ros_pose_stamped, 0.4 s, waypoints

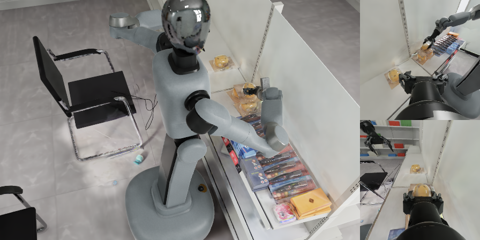R 475 252 117, 6 82 -57, 100 -7 0, 71. L 260 503 212, 53 -52 -67, -70 -72 -1, 102. Camera -308 -945 1432, 19 62 -76, 96 -29 0
right_pose: {position: {x: 0.4755, y: 0.2517, z: 0.1165}, orientation: {x: -0.648, y: -0.603, z: -0.339, w: 0.318}}
right_gripper: {position: 0.0706}
left_pose: {position: {x: 0.2595, y: 0.5030, z: 0.2121}, orientation: {x: 0.846, y: -0.346, z: 0.378, w: 0.151}}
left_gripper: {position: 0.1018}

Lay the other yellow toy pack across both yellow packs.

right_pose: {position: {x: 0.4762, y: 0.2517, z: 0.1122}, orientation: {x: -0.649, y: -0.605, z: -0.338, w: 0.316}}
right_gripper: {position: 0.0630}
left_pose: {position: {x: 0.2593, y: 0.5030, z: 0.2119}, orientation: {x: 0.846, y: -0.346, z: 0.378, w: 0.151}}
